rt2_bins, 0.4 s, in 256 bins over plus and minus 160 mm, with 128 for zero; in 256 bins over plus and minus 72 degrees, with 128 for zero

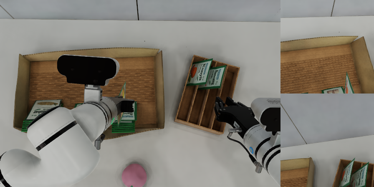R 434 -176 175, 62 24 -75, 6 -96 -26, 22. L 434 69 198, 34 -12 -93, -11 -99 9, 2. Camera 306 -3 863, 21 3 -98, 2 -100 -3

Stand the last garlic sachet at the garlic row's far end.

0 153 111 91 150 138 102 158 119 160 125 173 136 71 255
